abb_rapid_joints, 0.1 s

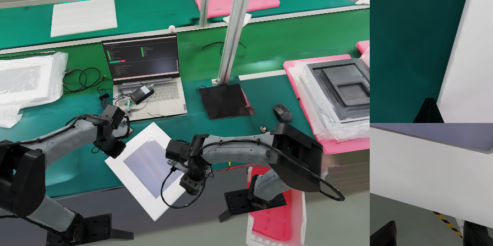R joints 59 88 46 -52 -14 13, 77 -101 36, -24 8 -97, 69 -69 -23, 59. L joints -29 98 57 -46 -7 15, 268 186 29, 11 9 -99, -68 -72 -14, 0. Camera -91 -36 817, 48 -8 -87, -17 -99 0
T_ROB_R: MoveAbsJ [59.0,87.5,46.4,-52.1,-14.2,12.9], vmax, fine, tool0;
T_ROB_R: g_MoveTo 59.4;
T_ROB_L: MoveAbsJ [-29.3,97.9,56.8,-45.5,-7.4,14.7], vmax, fine, tool0;
T_ROB_L: g_MoveTo 0.0;

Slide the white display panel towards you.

T_ROB_R: MoveAbsJ [55.9,87.7,46.4,-51.2,-7.6,7.4], vmax, fine, tool0;
T_ROB_R: g_MoveTo 60.8;
T_ROB_L: MoveAbsJ [-30.7,95.8,53.1,-46.7,-2.0,10.5], vmax, fine, tool0;
